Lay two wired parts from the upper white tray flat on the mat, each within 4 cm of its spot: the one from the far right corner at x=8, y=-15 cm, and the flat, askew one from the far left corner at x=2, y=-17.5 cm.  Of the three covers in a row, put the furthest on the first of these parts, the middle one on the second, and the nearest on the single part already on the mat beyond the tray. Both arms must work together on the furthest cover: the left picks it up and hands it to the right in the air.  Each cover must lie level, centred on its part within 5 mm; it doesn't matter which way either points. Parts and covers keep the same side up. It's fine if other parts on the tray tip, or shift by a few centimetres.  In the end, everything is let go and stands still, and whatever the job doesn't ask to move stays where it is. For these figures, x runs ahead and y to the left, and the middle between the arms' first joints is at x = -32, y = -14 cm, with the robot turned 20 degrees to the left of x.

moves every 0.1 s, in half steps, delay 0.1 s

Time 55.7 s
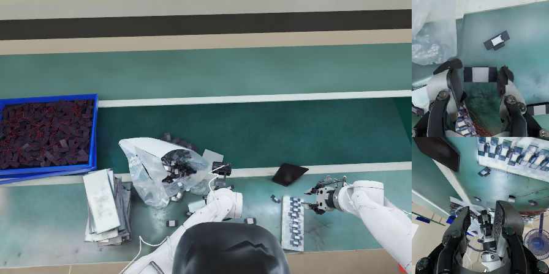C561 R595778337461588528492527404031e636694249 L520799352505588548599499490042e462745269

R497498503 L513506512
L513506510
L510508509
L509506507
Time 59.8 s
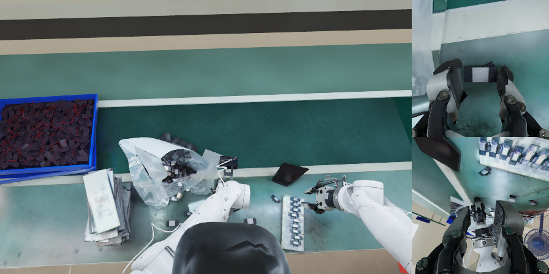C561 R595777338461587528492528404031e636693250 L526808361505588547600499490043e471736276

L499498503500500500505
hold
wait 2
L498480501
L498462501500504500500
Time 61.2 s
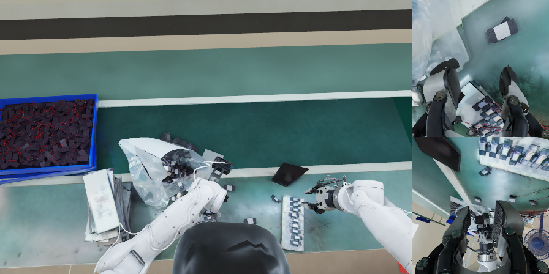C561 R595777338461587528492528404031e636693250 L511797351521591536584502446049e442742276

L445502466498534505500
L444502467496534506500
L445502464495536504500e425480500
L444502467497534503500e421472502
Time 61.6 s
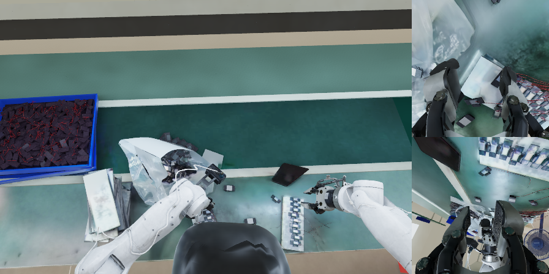C561 R595777338461587528492528404031e636693250 L502798344528592526567501426049e428741274

L441500470499536507500
L444498468498536505500
L444500468497534503500
L444502467497534503500
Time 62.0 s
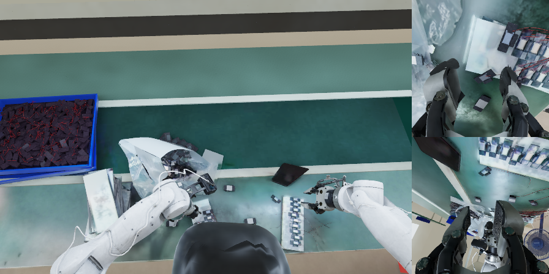C561 R595777338461587528492528404031e636693250 L491798337531594517545501411049e415736274

L445504466496536506500e442460500
L449506469496532506500e447456502
L464504484500520504500
L473506485499516503500
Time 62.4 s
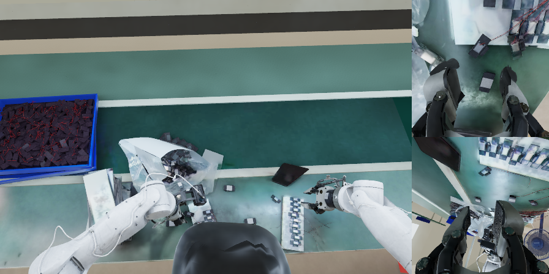C561 R595777338461587528492528404031e636693250 L482799332531595508525500403049e406730272

L475510482498520501500
L473510485499518503500
L478510487499514503500e482480503
L486506493499508503500e487482505
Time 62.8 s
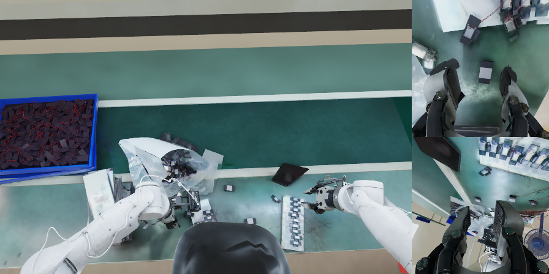C561 R595777338461587528492528404031e636693250 L478800328531595503512499401049e403728271

L487506494499506503500
L489508494498508501500
L484510493499508503500
L484510493499506503500
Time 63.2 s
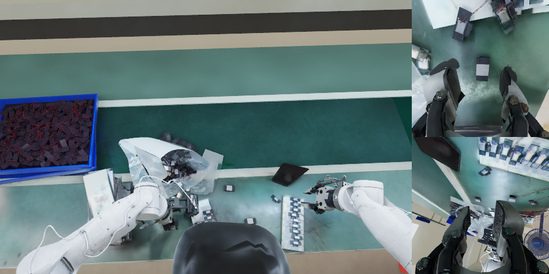C561 R595777338461587528492528404031e636693250 L476801327530595501507499400049e401726272

L486510493498508501500
L488508496
L491506499
L496504500
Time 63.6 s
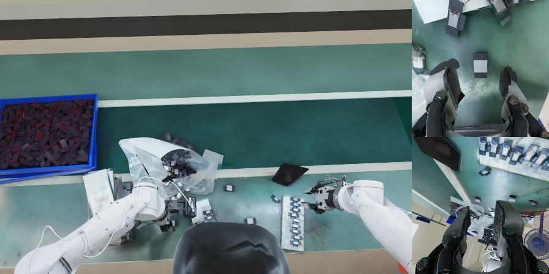C561 R595777338461587528492528404031e636693250 L475802326530595499503498400049e401725271

L497504499
L497502499
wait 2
L497512499501500502478
L497520499501500502478
L500522496500500500486
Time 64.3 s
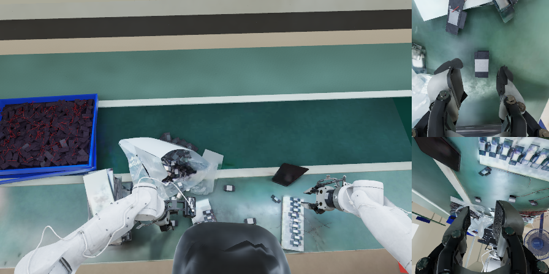C561 R595777338461587528492528404031e636693250 L474804326529596500503499400029e401726271

L503518497
L501514497
L501514497
L502514499
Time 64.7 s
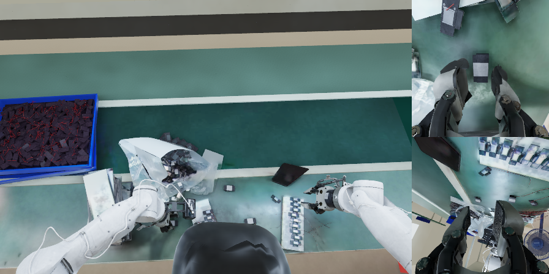C561 R595777338461587528492528404031e636693250 L474807326529596500503499400027e401727271

L504516499
L504510499
L501504497e499492507
Le499492507
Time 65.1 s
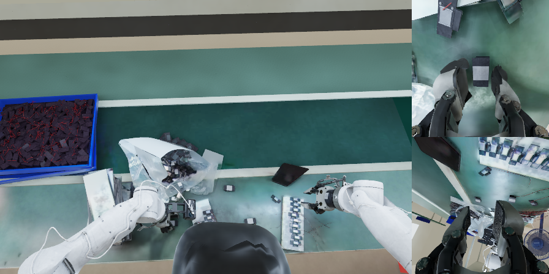C561 R595777338461587528492528404031e636693250 L474809326530595500503499400027e402727271

hold
hold
hold
L498502501501500502473
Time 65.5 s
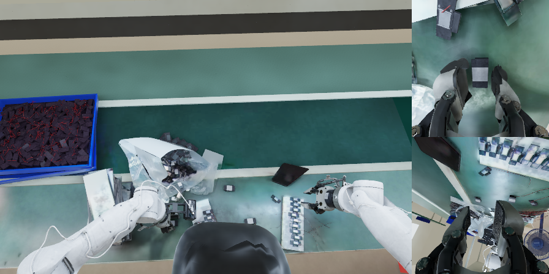C561 R595777338461587528492528404031e636693250 L474809326530596499503499400027e401727271

L498502501501500502473
L500502500500500500481
L500502500500500500481
L500500500500500500481
L500484500
L500468500
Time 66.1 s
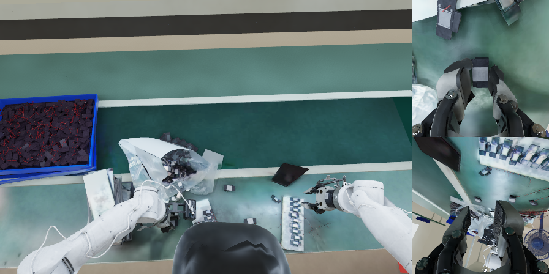C561 R595777338461587528492528404031e636693250 L474809325529596499503498400019e401726272

L507450501
L512442504
L510462504
L504486505
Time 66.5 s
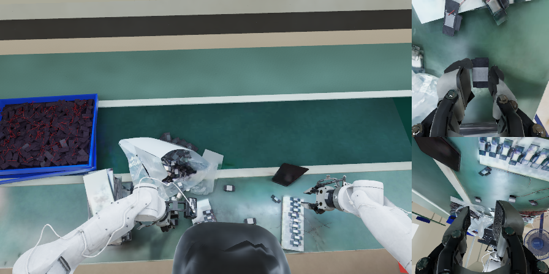C561 R595777338461587528492528404031e636693250 L475800325529596499503498400019e400724272

hold
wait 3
L529492493500494500490
L557486486500486500490
L556486484499492498490
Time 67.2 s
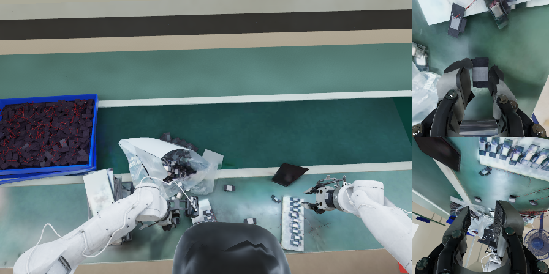C561 R595777338461587528492528404031e636693250 L480798325529596502509499400019e402725273

L553494481499492498490
L563500479500486500490
L579500471499486498490e538510524
L552500479499492498490e522496523
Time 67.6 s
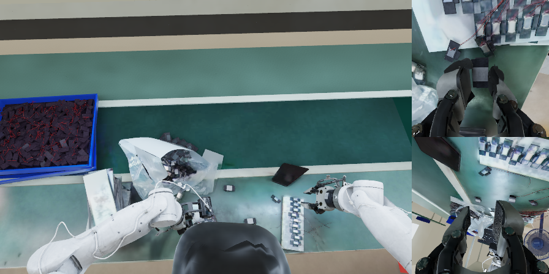C561 R595777338461587528492528404031e636693250 L492798321529596504519499402019e408728276

L548498485500492500490
L562500484500486500490
L578500475500486500490
L550504480500490500490e532500522
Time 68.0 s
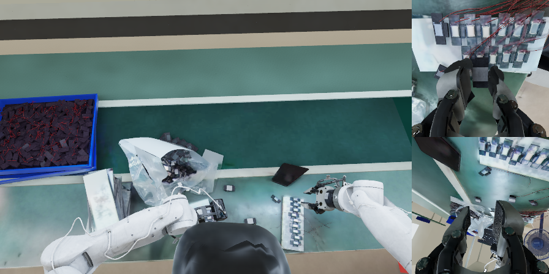C561 R595777338461587528492528404031e636693250 L503797318528596508529500404019e415729280

L550504480499490498490e533496523
L559502485501486502490
L575500477500486500490
L551500482500492500490
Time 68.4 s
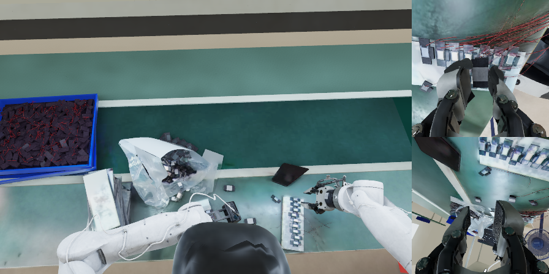C561 R595777338461587528492528404031e636693250 L514798314527596511538500408019e424731283

L548504481498490501490e541494520
L559508481498486501490e555492523
L570504481502488499490
L545504488500492500490
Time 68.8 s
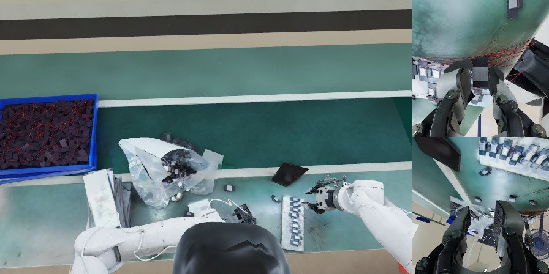C561 R595777338461587528492528404031e636693250 L525798311526596513547499412019e433731286

L536508488500494500490
L534512488500490500490e536490514
L536512483498492501490e536486516
L526506496501496502490
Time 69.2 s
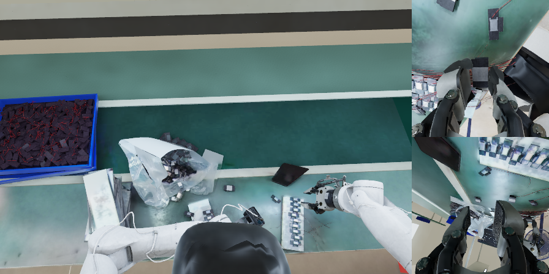C561 R595777338461587528492528404031e636693250 L532800308526596514552498415019e440731287

L522504496500496500490
L517506495
L515508494500498500490e517488510
L515508494501496502490e518486512
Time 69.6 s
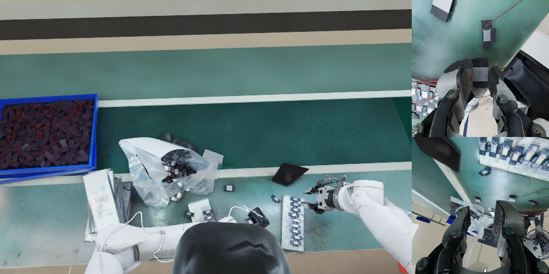C561 R595777338461587528492528404031e636693250 L535801307525596514555497416019e445731288

L513504499
L516506496502498499490
L514506497
L507504497
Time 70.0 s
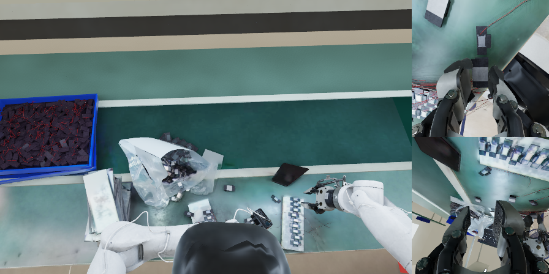C561 R595777338461587528492528404031e636693250 L538802307525596516556499417019e447729289

L504502499e505490507
Le503490507
hold
hold
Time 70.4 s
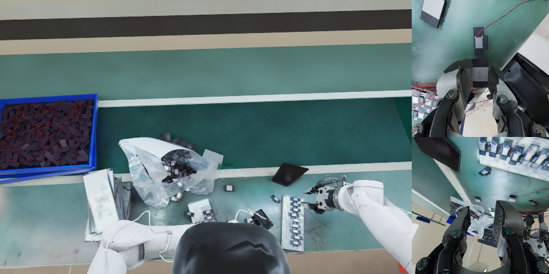C561 R595777338461587528492528404031e636693250 L538802307525596516556499417019e448729290

hold
L514504509
L525508518
L526508517
L521504515
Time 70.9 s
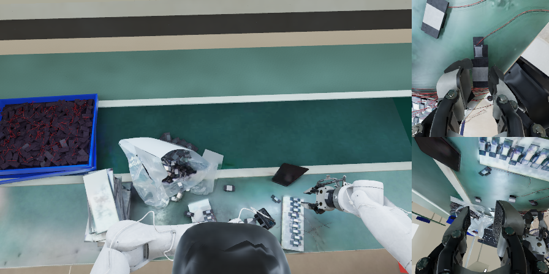C561 R595777338461587528492528404031e636693250 L542804309525596516556499417019e451728290

L515506511
L510508509
L509510505
L510510503
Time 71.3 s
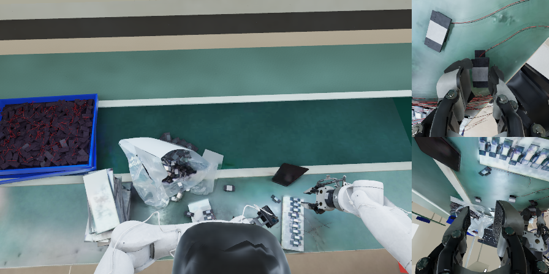C561 R595777338461587528492528404031e636693250 L544806311525596516556500417019e454728289

L507512501e510496503
L504514500e507496501
L499510503
hold
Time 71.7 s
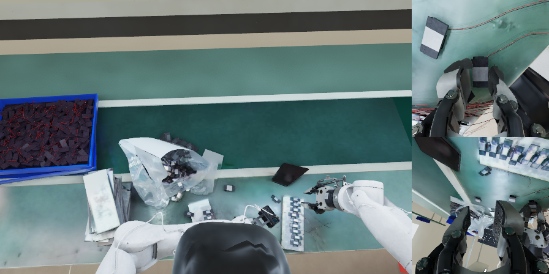C561 R595777338461587528492528404031e636693250 L545808312525596516557499418019e456728289

hold
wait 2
L499502498498498501514
L500500500498498501514
L502500499500500500511
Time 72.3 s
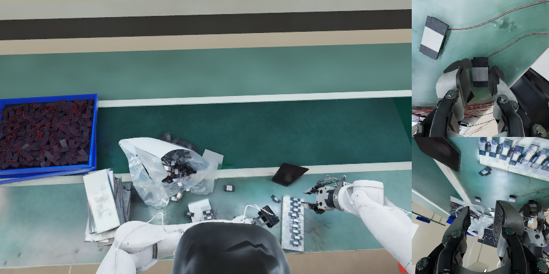C561 R595777338461587528492528404031e636693250 L545808311524596516557499418030e456728289

hold
hold
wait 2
L500482500
L500466500
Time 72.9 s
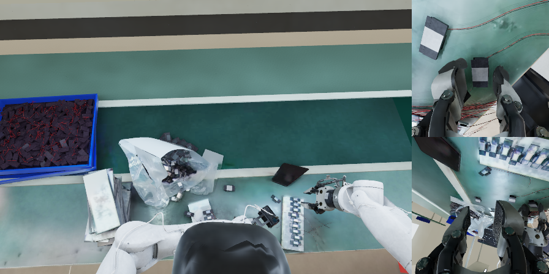C561 R595777338461587528492528404031e636693250 L545807311524596515556499417031e456727290

L498444505
L494430507
L491428510
L489434511
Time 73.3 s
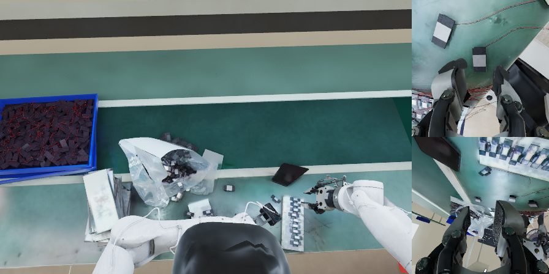C561 R595777338461587528492528404031e636693250 L544795311524596515556499417031e454724293

L492462507
L498486505e496482510
L496498501e499488507
L494498507
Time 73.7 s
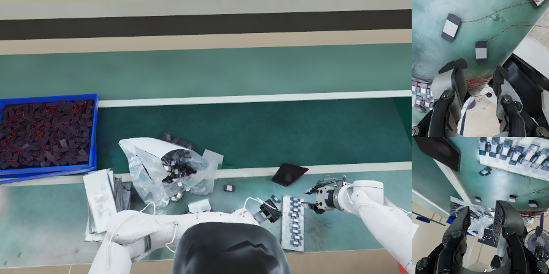C561 R595777338461587528492528404031e636693250 L544790312525596515556499417031e453721295

L495500504
L497500503
L497500503
L497500503
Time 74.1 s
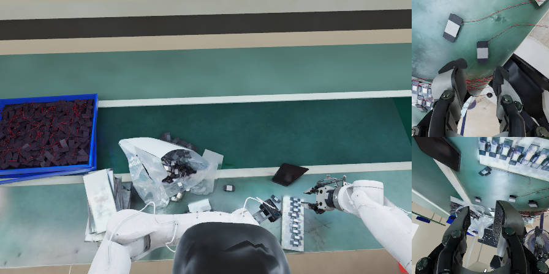C561 R595777338461587528492528404031e636693250 L543790312525596515556499417031e453720295

L497500503
L497500503
hold
hold
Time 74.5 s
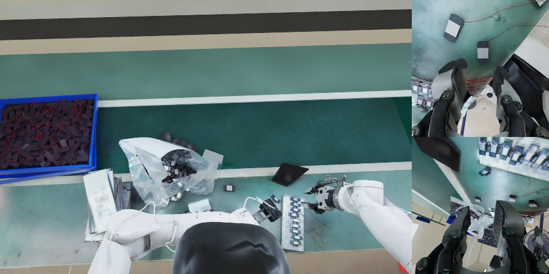C561 R595777338461587528492528404031e636693250 L543790312525596516556499417031e452720295

hold
hold
hold
hold
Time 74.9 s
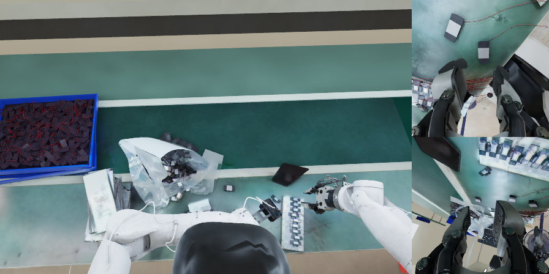C561 R595777338461587528492528404031e636693250 L543790312525596516556499417031e452720295

done
